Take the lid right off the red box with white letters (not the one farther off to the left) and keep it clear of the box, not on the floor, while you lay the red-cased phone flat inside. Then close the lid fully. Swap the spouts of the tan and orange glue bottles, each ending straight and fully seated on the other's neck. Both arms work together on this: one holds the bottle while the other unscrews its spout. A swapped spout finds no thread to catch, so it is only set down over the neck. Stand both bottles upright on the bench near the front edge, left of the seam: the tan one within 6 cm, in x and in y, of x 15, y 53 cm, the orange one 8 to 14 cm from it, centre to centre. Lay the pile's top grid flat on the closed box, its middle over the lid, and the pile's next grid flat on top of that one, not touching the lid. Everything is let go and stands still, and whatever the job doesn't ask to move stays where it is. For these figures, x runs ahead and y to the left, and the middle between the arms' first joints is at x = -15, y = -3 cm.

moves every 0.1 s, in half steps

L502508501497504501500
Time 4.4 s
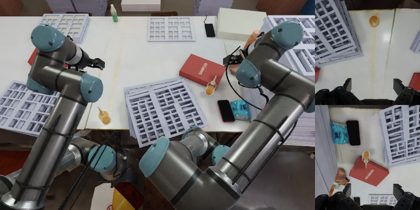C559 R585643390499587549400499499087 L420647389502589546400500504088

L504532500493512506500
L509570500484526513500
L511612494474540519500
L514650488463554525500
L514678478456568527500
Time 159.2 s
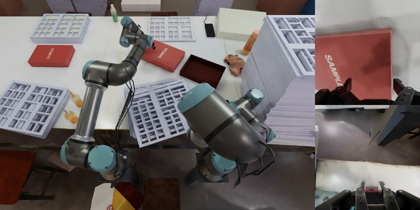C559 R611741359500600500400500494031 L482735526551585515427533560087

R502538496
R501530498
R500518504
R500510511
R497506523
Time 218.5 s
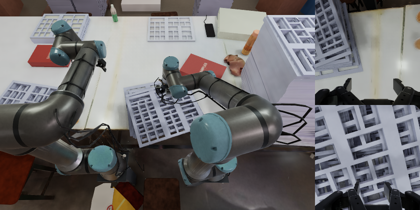C559 R509720396498600509400498494055 L409688419523597505403523502087

R413494297480436491500
R431494322482444492500
R454496369487460494500
R474498419493474497500
R489500456496486498500
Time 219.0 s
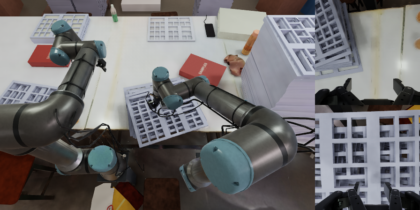C559 R499719374500600501405500470055 L409688419523597505403523502087

R494500478498494499500
R498500488
R498500495
hold
hold
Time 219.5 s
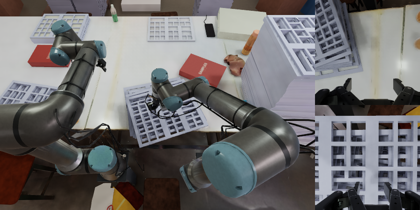C559 R499719372500600500405500468055 L409688419523597505403523502087

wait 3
R500510500
R500522500
R500532500
R499538497
R499530497
R499530497
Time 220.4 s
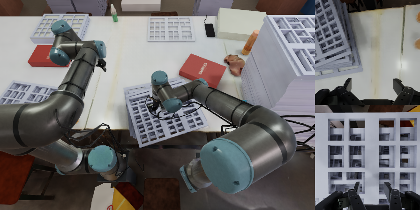C559 R498723371500600500405500468055 L409688419523597505403523502087

R498528499
R500528500
R500526500
R500522500
R500516500
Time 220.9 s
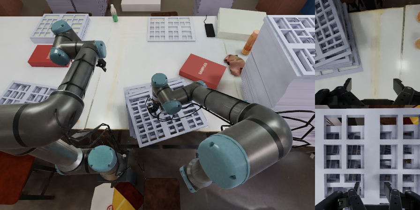C559 R498727371500600500405500468055 L409688419523597505403523502087

R500512500
R500508500
R500506500
R500504500500500500460
R500502500500500500460
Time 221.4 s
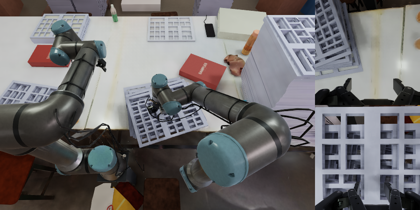C559 R498728371500600500405500468055 L409688419523597505403523502087

R500502500500500500460
hold
R500502500500500500460
R500502500500500500472
R500492500500500500471
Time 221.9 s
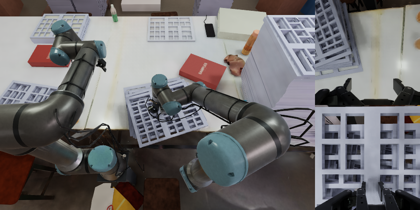C559 R498729371500600500405500468028 L409688419523597505403523502087

R500482500500500500471
R500474500
R500466500
R499462502
R499462502
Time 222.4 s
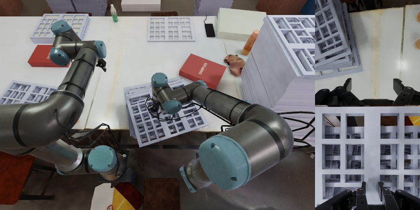C559 R498726371500600500405500468028 L409688419523597505403523502087

R499470502
R499478502
R499486502
R499490502
R499494502
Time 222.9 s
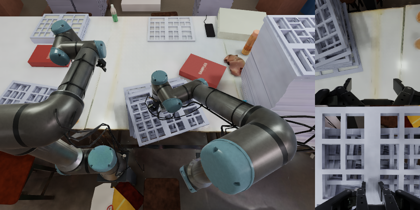C559 R498722371500600500405500468028 L409688419523597505403523502087

hold
hold
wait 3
R500500509500502500490
R503494538500512500490
R507488584500528500490
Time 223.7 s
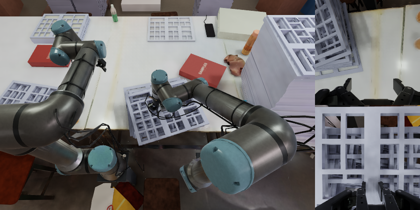C559 R498722372500600500405500469028 L409688419523597505403523502087

R518478641500546500490
R533472695498566499490
R556470749498582499490
R551476705498568499490
R577480736500580500490
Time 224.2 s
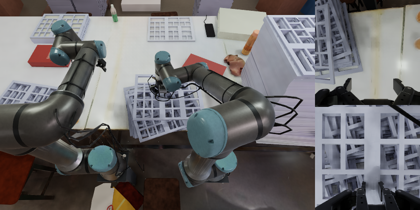C559 R503718400500600500400500501028 L409688419523597505403523502087

R607486762500590500490
R593492712500574500490
R630498744500586500490
R602502677500564500490
R641510709500578500490
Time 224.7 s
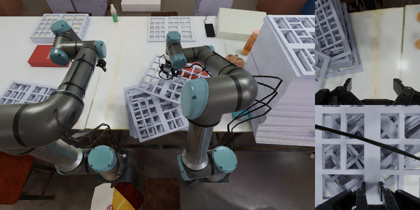C559 R518716434500600500409500541028 L409688419523597505403523502087

R681518731500590500490
R656518689500574500490
R691526703500584500490
R647522644498562499490
R680532654498570499490
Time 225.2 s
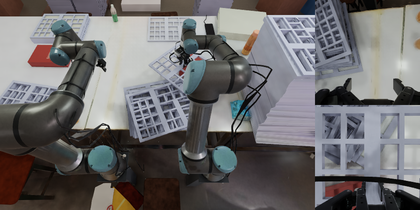C559 R540719462500600500430500571028 L409688419523597505403523502087

R706540654498576499490
R670534621500562500490
R685538617500566500490
R680540602500562500490
R671540589500556500490
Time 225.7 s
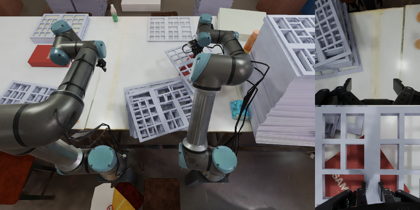C559 R569724483500600500461500592028 L409688419523597505403523502087

R639534567499546502490
R596524544499532502490
R557516525499518502490
R530508511500510500490
R515506505
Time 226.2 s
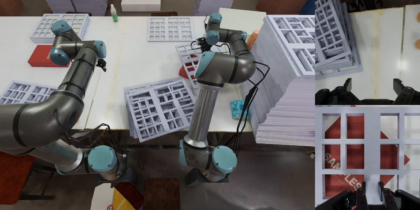C559 R583727490500600500476500597028 L409688419523597505403523502087

R508504501
R504502502
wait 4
R504508500
R509516500
R509516500
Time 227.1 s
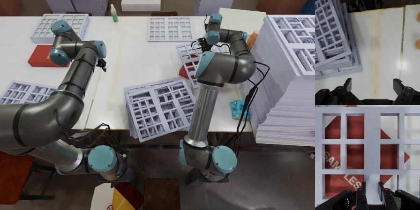C559 R584728490500600500477500597028 L409688419523597505403523502087

R510522498
R508526497
R505526498
R503524497
R503522499
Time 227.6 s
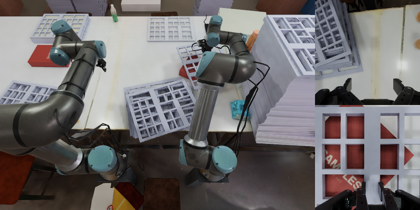C559 R585731490500600500477500597028 L409688419523597505403523502087

R501518498
R501514498
R501510498499500502527
R501508498499500502527
R501506498497500501527
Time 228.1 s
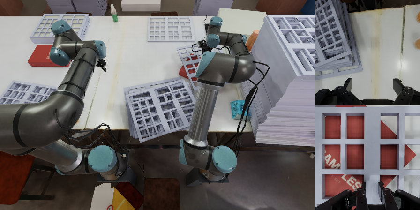C559 R586733490500600500477500597030 L409688419523597505403523502087

R498504499500500500527
R498492499498500499523
R497478501500500500507
R499472502
R499466502
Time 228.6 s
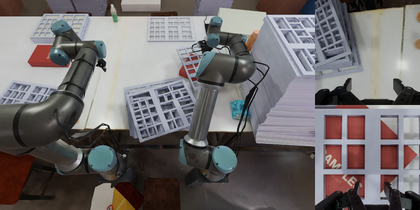C559 R586733490500600499477501597055 L409688419523597505403523502087

R499462502
R499462502
R499468502
R499476502
R499482502
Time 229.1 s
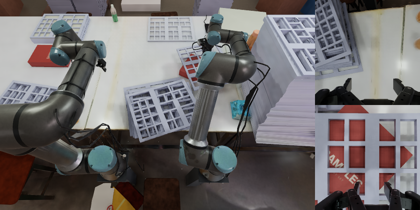C559 R585729490500600499477501597055 L409688419523597505403523502087

R499488502
R499490502
R499492502
R500494500
hold
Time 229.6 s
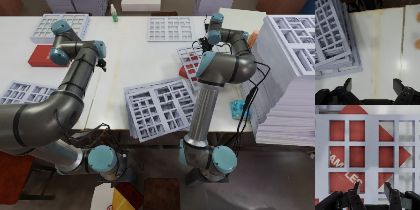C559 R586728490500600500477500597055 L409688419523597505403523502087

hold
hold
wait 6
R486498496500494500500
R450490480500482500500
R395478455500464500500
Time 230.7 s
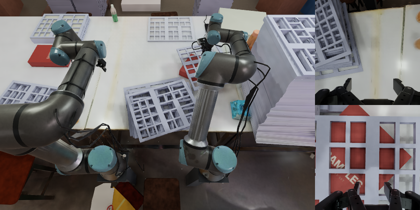C559 R583728489500600500474500597055 L409688419523597505403523502087

R334462420500442500500
R275452376500420500500
R309460391500432500500
R279458352500416500500
R338470386500436500500
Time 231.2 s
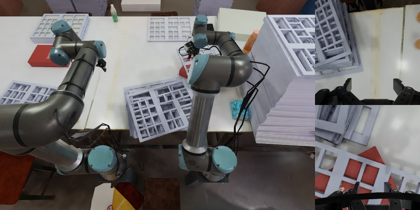C559 R555722474500600499443500582055 L409688419523597505403523502087

R304468339500418500500
R280468289500402500500
R320474317502418501500
R305478270502402501500
R362486325502428501500
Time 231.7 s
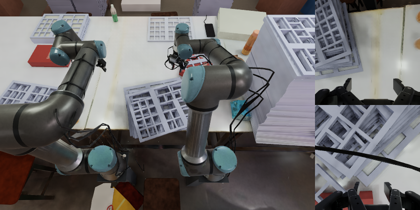C559 R526718447500600500413500550055 L409688419523597505403523502087

R352492279500412500500
R393496329500434500500
R384502284500418500500
R389508254500410500500
R413508297500426500500
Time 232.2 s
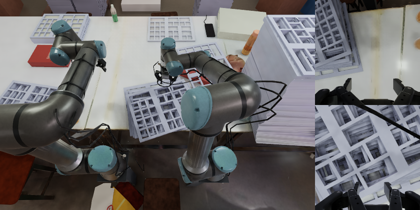C559 R508717416500600500401500511055 L409688419523597505403523502087

R422514281500420500500
R439520288500424500500
R450522302500430500500
R465520339500442500500
R479514388500460500500
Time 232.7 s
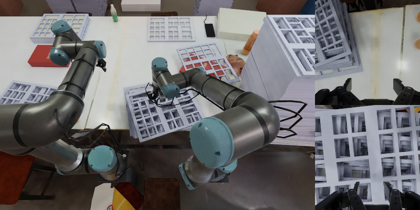C559 R498720387500600500403500474055 L409688419523597505403523502087

R489508434500476500500
R495504465500488500500
R498502484
R499500493
hold
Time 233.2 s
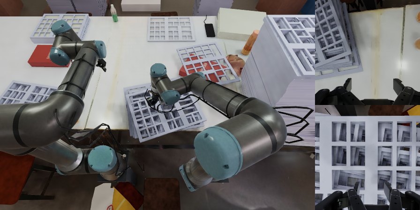C559 R497721380500600500406500467055 L409688419523597505403523502087

hold
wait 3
R501508503
R502518501
R500526500
R501534498
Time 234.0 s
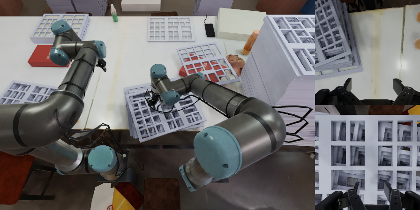C559 R497722380500600500406500467055 L409688419523597505403523502087

R502538496
R502540496
R502538496
R502538496
R501530498
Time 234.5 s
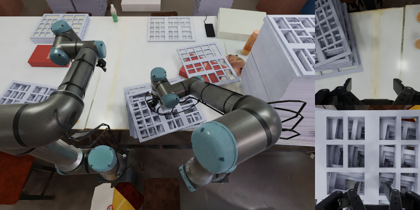C559 R497727380500600500406500467055 L409688419523597505403523502087

R501526498
R501522498
R501518498
R501514498
R501510498
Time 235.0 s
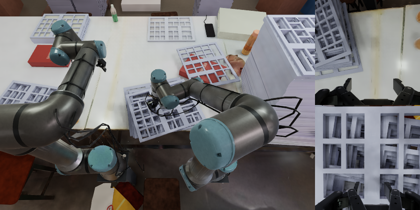C559 R497730380500600500406500467055 L409688419523597505403523502087

R501506498
R501506498500500500460
R501504498500500500460
R501504498500500500460
hold
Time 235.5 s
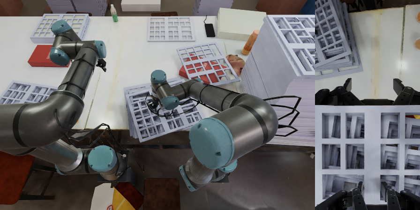C559 R497731380500600500406500467042 L409688419523597505403523502087

R500500500500500500460
R500500500500500500471
R500490500500500500471
R500482500500500500471
R500474500
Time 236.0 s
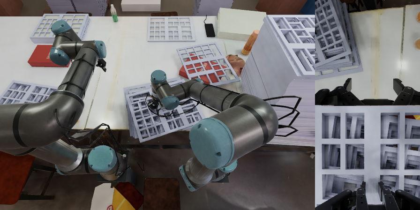C559 R498731379500600499406500467029 L409688419523597505403523502087

R499466502
R498462504
R499460502
R499468502
R499478502
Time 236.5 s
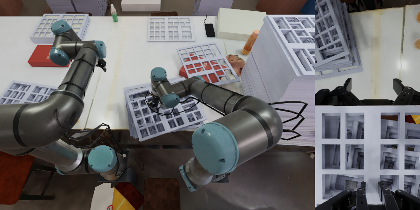C559 R498726379500600499406500467029 L409688419523597505403523502087

R499486502
R499492502
R499494502
R499494502
R499496502
R499496502
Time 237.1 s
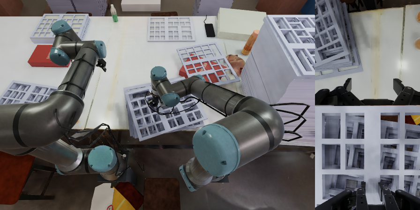C559 R498725380500600500406500467029 L409688419523597505403523502087

hold
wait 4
R502500512500504500490
R506494546500516500490
R515486600500536500490
R533478665500558500490
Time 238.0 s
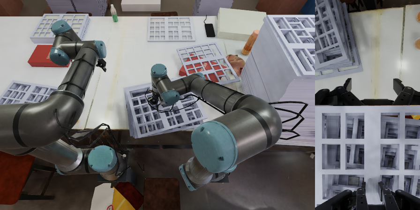C559 R498724385500600500404500473029 L409688419523597505403523502087

R558470728500580500490
R553476695500568500490
R582476734500584500490
R618480767500598500490
R604486719500582500490
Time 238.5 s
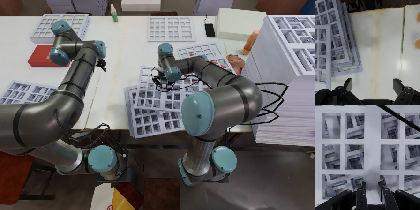C559 R506720414500600500400500508029 L409688419523597505403523502087

R644492752500596500490
R614498684500572500490
R660502715500588500490
R626504661500566500490
R675510691500584500490
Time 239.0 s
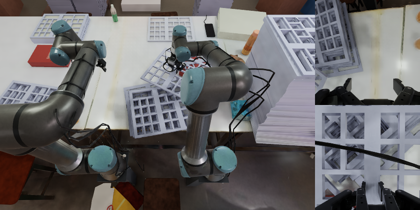C559 R528719450500600500415500553029 L409688419523597505403523502087

R638510645498564499490
R685518667498580499490
R723526675499590502490
R686522639500574500490
R708528638500578500490
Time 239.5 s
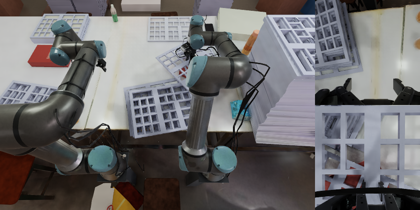C559 R552720472500600500441500581029 L409688419523597505403523502087

R706530619500576500490
R697532605499570502490
R662528579499558502490
R613520551499540502490
R568514529500524500490
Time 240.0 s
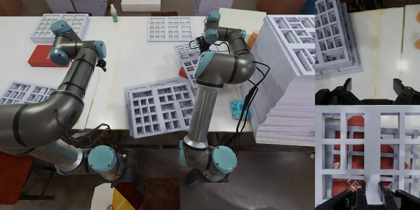C559 R581724489500600500473500596029 L409688419523597505403523502087

R535510515500512500490
R517506507
R507506503
R504504502
hold
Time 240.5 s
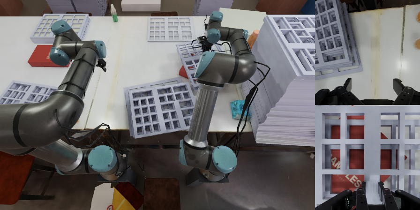C559 R584725490500600500477500597029 L409688419523597505403523502087

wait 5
R503508499
R507516499
R509516500
R510522498
R509524500
R507524499
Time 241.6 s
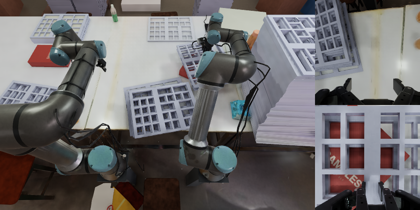C559 R585727490500600500477500597029 L409688419523597505403523502087

R504524500
R504522500
R503518499
R503514499
R500510500500500500533
